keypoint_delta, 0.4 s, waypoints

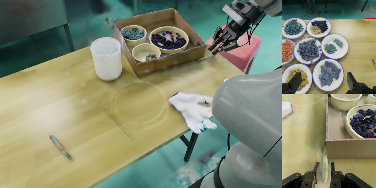R 321 665 815, -65 72 -24, -36 -1 93, 25. L -516 298 136, -25 87 42, 85 -1 53, 88. Camera 702, 0 76 65, 100 -1 0

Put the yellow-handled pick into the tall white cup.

R492511499511504491505505499
